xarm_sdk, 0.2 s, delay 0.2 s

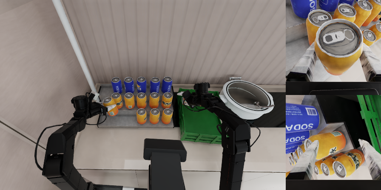R 509 -173 199, 63 41 -65, -33 -62 -71, 75. L 416 275 231, 74 -58 -35, -53 -82 24, 66. Camera -46 46 843, 66 4 -75, 6 -100 -1
right.set_servo_cartesian([508.8, -173.5, 199.1, -132.4, -14.8, -43.7])
right.set_gripper_position(633)
left.set_servo_cartesian([416.4, 274.7, 231.3, 146.2, -64.7, -1.5])
left.set_gripper_position(555)

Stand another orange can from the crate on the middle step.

right.set_servo_cartesian([559.4, -256.2, 115.7, -138.2, 3.2, -77.1])
right.set_gripper_position(635)
left.set_servo_cartesian([472.5, 342.9, 214.6, 179.3, -70.7, -26.0])
left.set_gripper_position(208)
